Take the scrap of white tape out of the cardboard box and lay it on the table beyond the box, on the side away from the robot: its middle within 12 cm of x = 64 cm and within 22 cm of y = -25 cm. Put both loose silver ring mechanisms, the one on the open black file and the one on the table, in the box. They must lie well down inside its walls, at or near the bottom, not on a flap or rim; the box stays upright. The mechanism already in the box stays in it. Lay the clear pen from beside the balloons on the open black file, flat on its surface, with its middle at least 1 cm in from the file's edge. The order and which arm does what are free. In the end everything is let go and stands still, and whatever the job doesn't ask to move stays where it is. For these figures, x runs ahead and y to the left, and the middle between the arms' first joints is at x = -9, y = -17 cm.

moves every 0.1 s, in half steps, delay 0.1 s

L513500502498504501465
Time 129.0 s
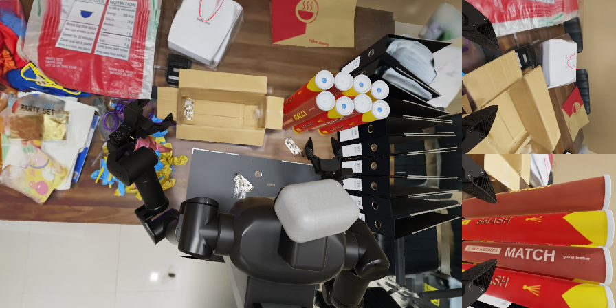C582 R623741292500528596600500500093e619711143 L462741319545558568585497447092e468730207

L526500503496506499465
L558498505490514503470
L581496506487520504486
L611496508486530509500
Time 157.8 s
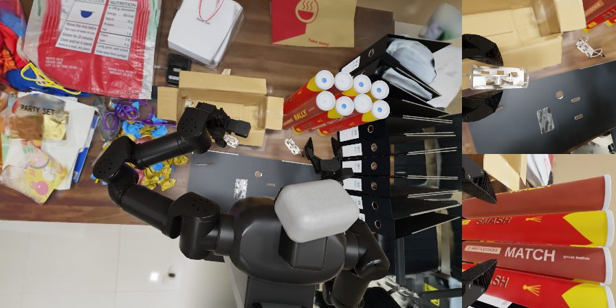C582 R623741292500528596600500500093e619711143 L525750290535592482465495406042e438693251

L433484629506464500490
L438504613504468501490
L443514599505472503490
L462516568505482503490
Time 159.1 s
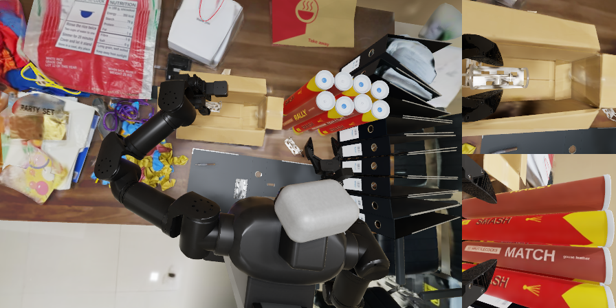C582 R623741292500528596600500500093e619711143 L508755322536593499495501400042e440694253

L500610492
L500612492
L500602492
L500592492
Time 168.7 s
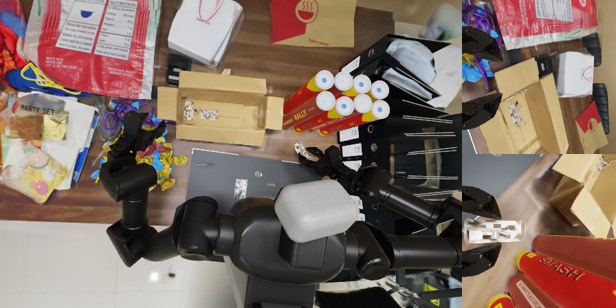C582 R614768275469582548584500555042e684657203 L457735305529570565592500460054e450716195

R460388525500444479490e487410560
R460372533504436478490
R460368527502434480490
R437392534504438486490
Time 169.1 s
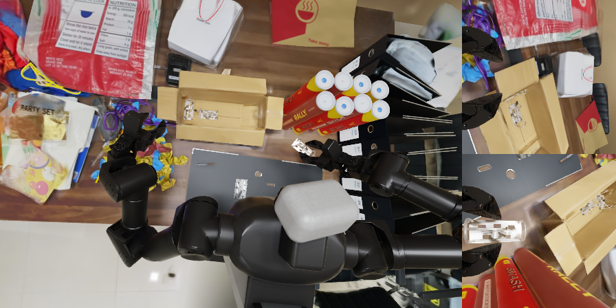C582 R605747277463587533556493582042e681642211 L457735305529570565592500460054e450716195

R416414547507444489490
R389464547504452493490
R372498552505460494490
R371528556503472495490
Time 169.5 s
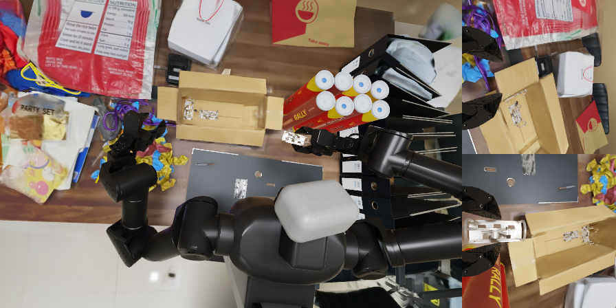C582 R587733286459589521522487597042e666624230 L457735305529570565592500460054e450716195

R374538561505482496490
R380544566507490496490e395534609
R381544568506494498490
R385544575
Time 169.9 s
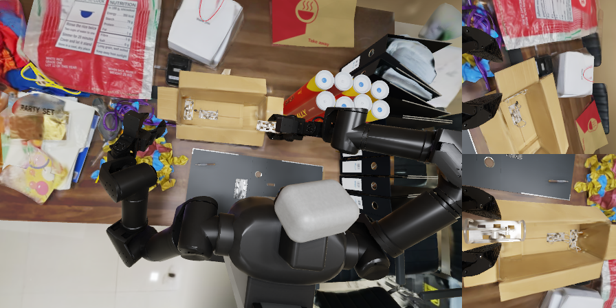C582 R562740300459589521510482598042e645626255 L457735305529570565592500460054e450716195

R391544581499496502490
R409540580495494506490
R427534575494492506490e445580540
R455526558495496506490e472572525
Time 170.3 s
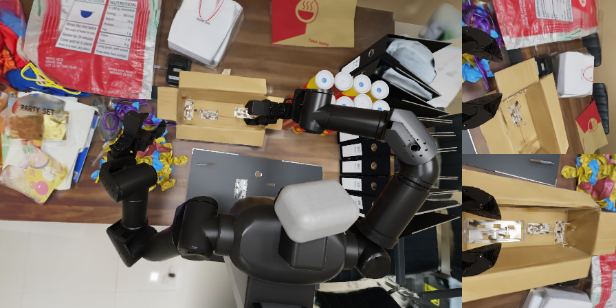C582 R542749315457588517506484598042e627637267 L457735305529570565592500460054e450716195

R465518536496498507490
R483508514
R495502506
hold
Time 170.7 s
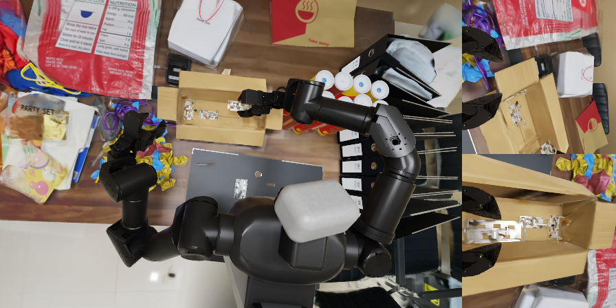C582 R536752322454587515505486599042e623646270 L457735305529570565592500460054e450716195

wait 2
R500514500
R500530500
R501566498
R504592499e500582508
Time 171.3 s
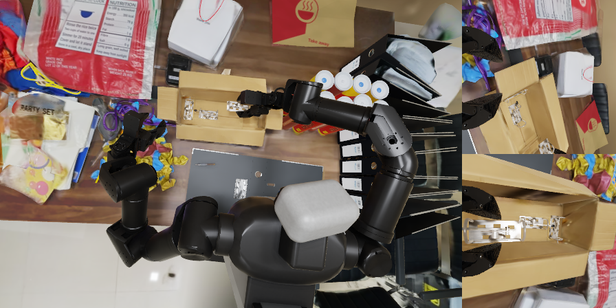C582 R536755322453587515505486599042e622649271 L457735305529570565592500460054e450716195

R507612496e499600504
R500612494
R501602496
R501594496
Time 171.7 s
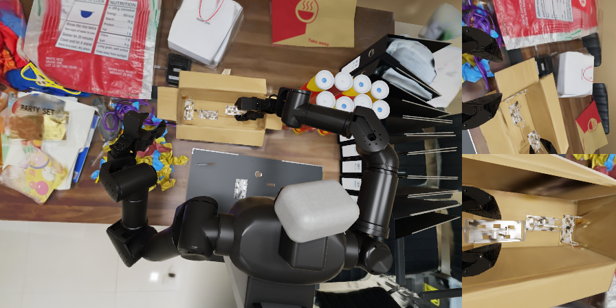C582 R536776322453587515505486599042e621665272 L457735305529570565592500460054e450716195

R504570499e493568490
R503552497e500560487
R503530497
R506518498
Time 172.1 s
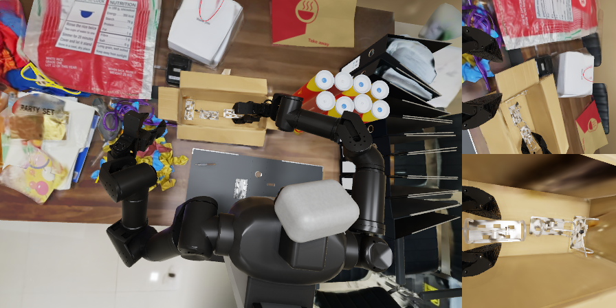C582 R535788322453587515504486599042e618677270 L457735305529570565592500460054e450716195

R506508500499502498514
R504504501499500498514
R505502503499500498513e505508496
R502502499500500500506e505508496
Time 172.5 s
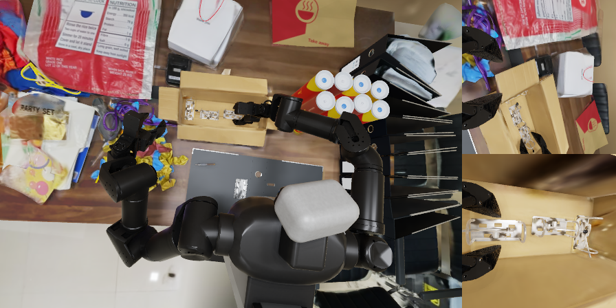C582 R536789322454588515505486599051e618679270 L457735305529570565592500460054e450716195

hold
R504502499
R504502501
R504502501
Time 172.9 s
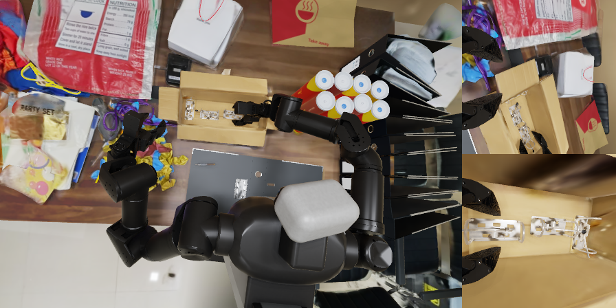C582 R536789322454587515505486599055e619679270 L457735305529570565592500460054e450716195

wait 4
R502490499
R502480499
R501446502
R499418504
R497388503e540446502
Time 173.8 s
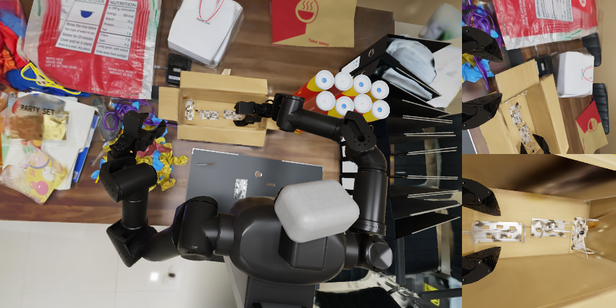C582 R537784321454588514505487599055e621675270 L457735305529570565592500460054e450716195

R498376499e544442499
R495368489
R500368485
R511380476
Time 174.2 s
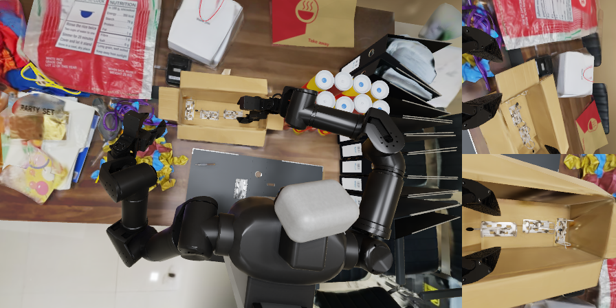C582 R537761319454588514505487599055e629663270 L457735305529570565592500460054e450716195

R515388468
R514420471
R511446480
R507476488
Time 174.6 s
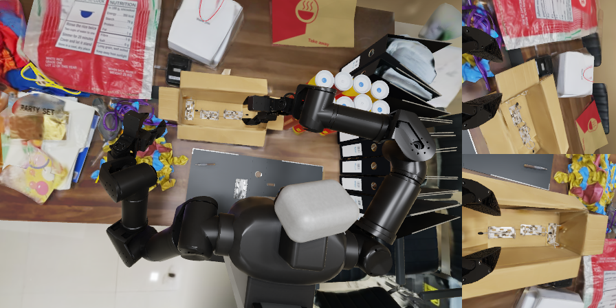C582 R540742313454587514505487599055e636652267 L457735305529570565592500460054e450716195

R501490498
hold
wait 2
R505494496 L500498500497508503500
R512492490 L501494502494514506500
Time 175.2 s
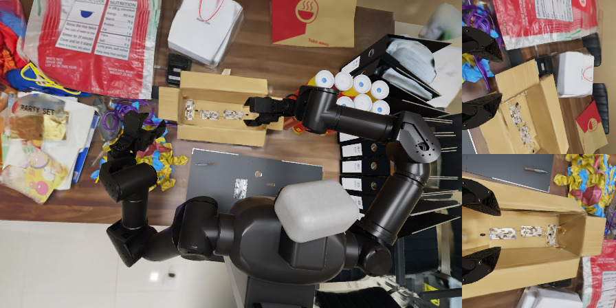C582 R541741312454587514505487599055e638650267 L457735305529570565592500460054e450716195

R525488478 L501486510488528514500
R536486466 L505482515482540518500
R547480456 L515474527475552522500
R552478451 L521470535472560523500
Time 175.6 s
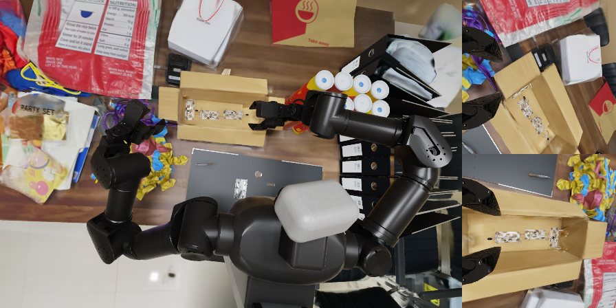C582 R547738307454587514505486599055e645648263 L459732307536579549579502439054e436703204

R555478448 L527464553474558523500
R555478448 L528466563475552520500
R557482447499504498500 L547470571488530502509
R558486449499508498500 L563480575500506485509
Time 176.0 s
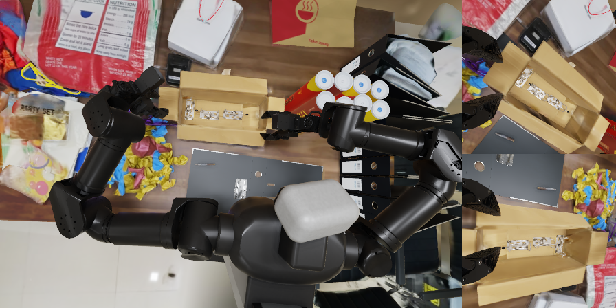C582 R558734296454587515506486599055e657645254 L466725318540589520551497414055e424678227

R559490448500510500500 L576496571506480471507
R560492450500512500500 L579504568509462462500
R561494448498512499500 L576522563505454463500e525590520
R559492448498512499500 L576534563502450464500e546632528
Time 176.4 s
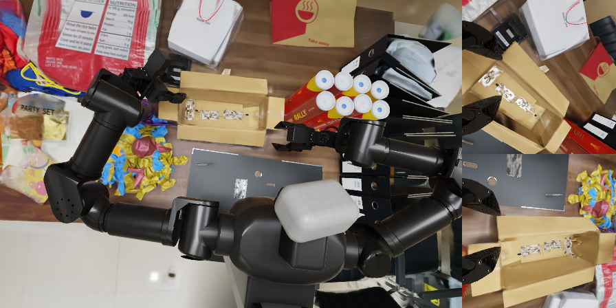C582 R570732286455588518513487598055e667645243 L482725332553578532563488424063e426675237

R553492454499512498500 L591542571498458471500
R547494461500510500500 L592550576496464480500
R531496472 L603550584495472489500
R521498481500504500500 L612548585493478496500
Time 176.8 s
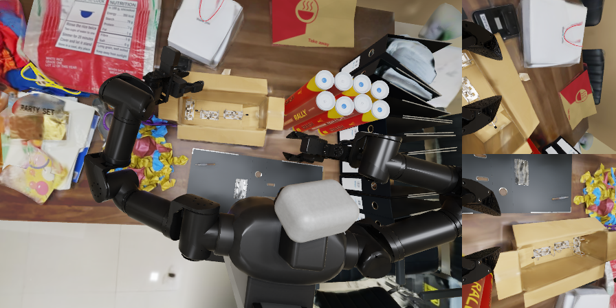C582 R579731278457588520520488597055e675645232 L495734345553570547580477445063e437697245

R510500491 L613546589487482506500e612524608
R503500497 L610548587485482513500e619496610
L601550578480482523500
L606554566475482528500
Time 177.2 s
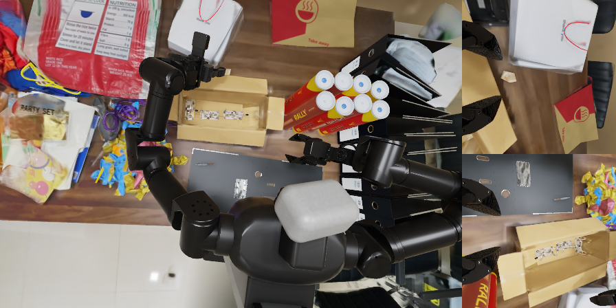C582 R582730276458588521522488597055e677646228 L514745363541576550589477461063e460705265

L596538546478484530500
L581526525479488534500
L552514511485492526500e579430545
L537502503493496517500e544446526
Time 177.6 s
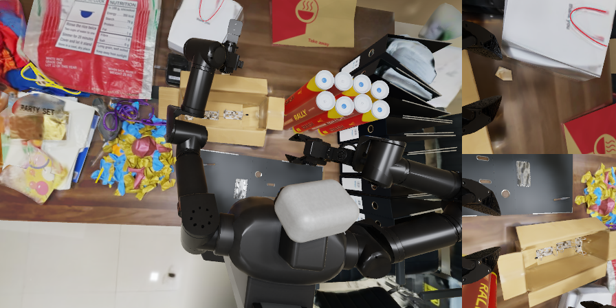C582 R582730276458588521522488597055e677646228 L530756372515591539597494475063e490695282

L497504505498496513500
hold
hold
hold
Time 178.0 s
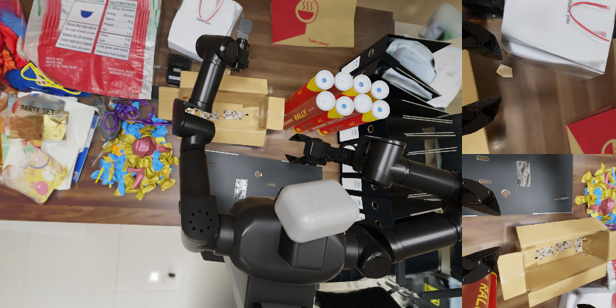C582 R582730276458588521522488597055e677646228 L535756373508593536597501477063e496688286

hold
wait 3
L497510503502500499480
L496522507502502501480
L491548513506502505484
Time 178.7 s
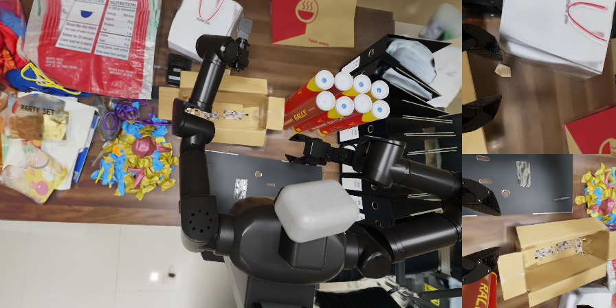C582 R582730276458588521522488597055e677646228 L535756374509592538597500477054e496689286

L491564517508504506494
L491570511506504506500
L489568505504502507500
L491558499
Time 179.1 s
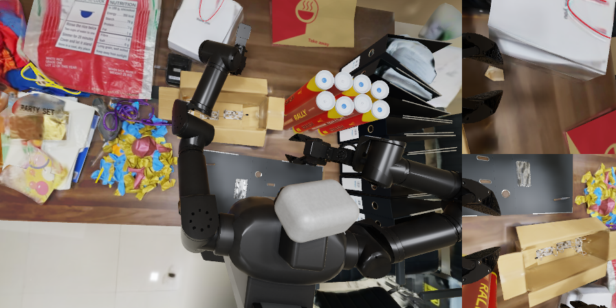C582 R582730276458588521522488597055e677646228 L534767378507590543597505476044e496691285

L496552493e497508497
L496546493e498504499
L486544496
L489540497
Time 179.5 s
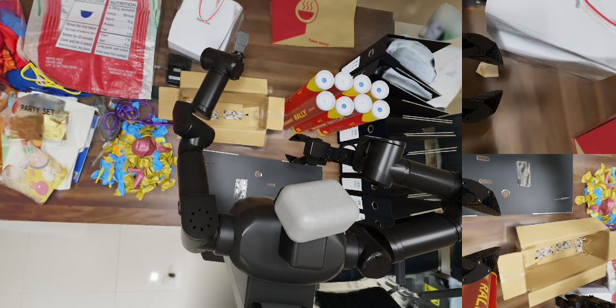C582 R582730276458588521522488597055e677646228 L533777377506590543597505475044e496693284

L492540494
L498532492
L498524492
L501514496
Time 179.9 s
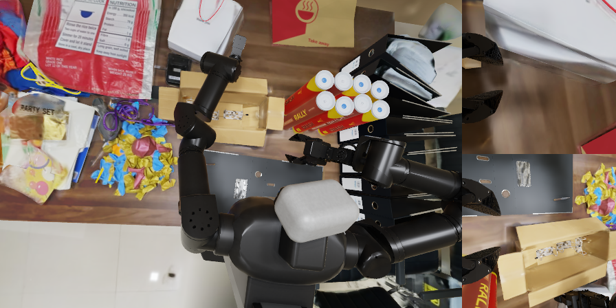C582 R582730276458588521522488597055e677646228 L532782377505590543597506476044e497694283

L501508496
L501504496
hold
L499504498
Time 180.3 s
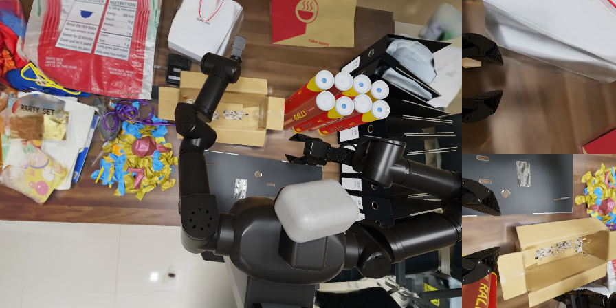C582 R582730276458588521522488597055e677646228 L532783377506590543597506475044e497694283

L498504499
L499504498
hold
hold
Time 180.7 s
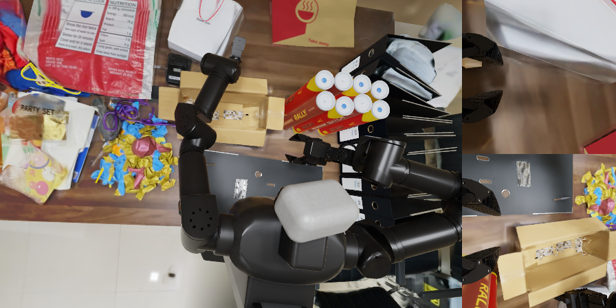C582 R582730276458588521522488597055e677646228 L532784377505590543597506475044e497694283

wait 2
L498492494498500499507
L497486490495498497507
L491472484489494497506
L489458476484492496500
L478454482486492496500
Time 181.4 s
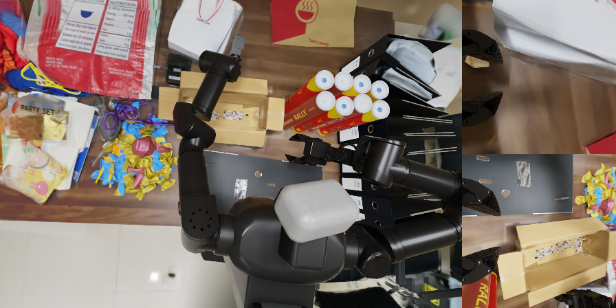C582 R582730276458588521522488597055e677646228 L531781373506593537597503477050e496692284

L468460485486492496500
L454470487489494497500
L450476492491494497500
L456486495493496498500
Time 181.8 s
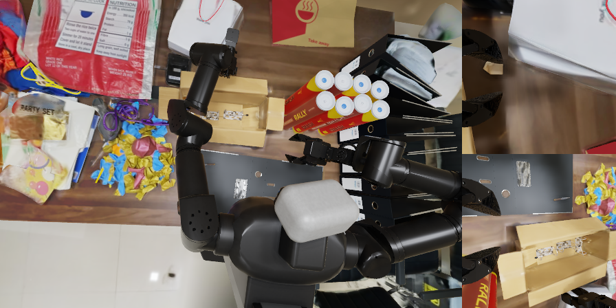C582 R582730276458588521522488597055e677646228 L525774370506595529598499481050e494688286

L472488496494496500500
L489494497
L498498499
hold
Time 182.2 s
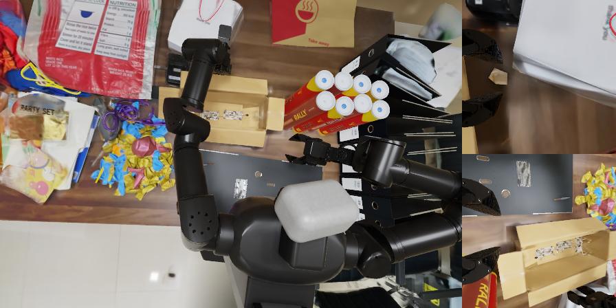C582 R582730276458588521522488597055e677646228 L520772370506596526599498484050e492685287

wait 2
L499506498
L499510498500502500500
L499524496
L499534496500504500500
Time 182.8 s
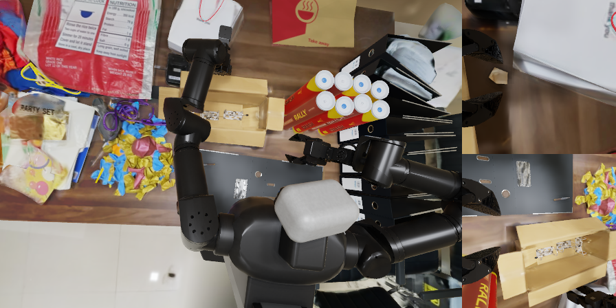C582 R582730276458588521522488597055e677646228 L520773369507596526599498483050e492686287

L498542492
L496544495501504502500
L498544492
L497544490499504502500
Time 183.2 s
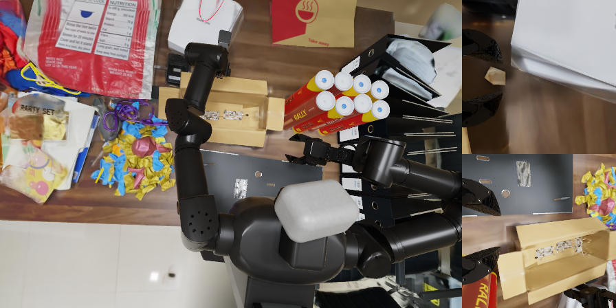C582 R582730276458588521522488597055e677646228 L520779369508596527598498481050e493687286

L498538492
L498532494
L498524499
L499522498
